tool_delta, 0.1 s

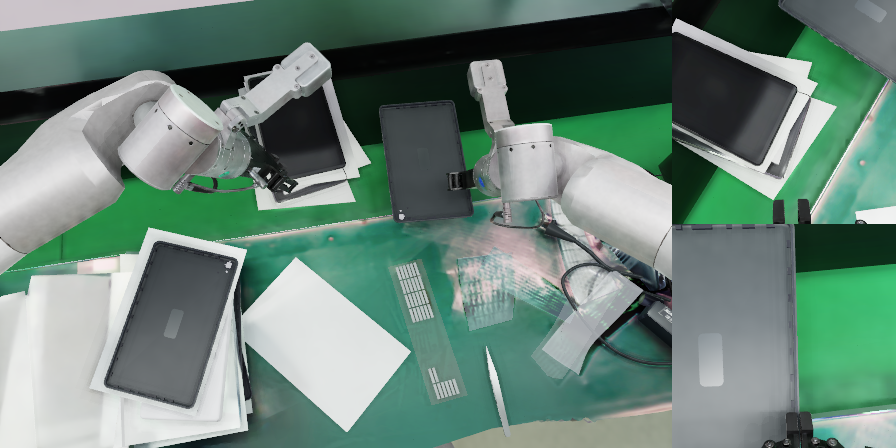R 203 795 400, -2 92 39, 100 -2 9, 2. L -83 692 373, 28 88 37, 68 10 -73, 9. Camera 852, 0 92 38, 100 0 0

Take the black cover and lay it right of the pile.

R513554524506481492498 L450488460489498528499
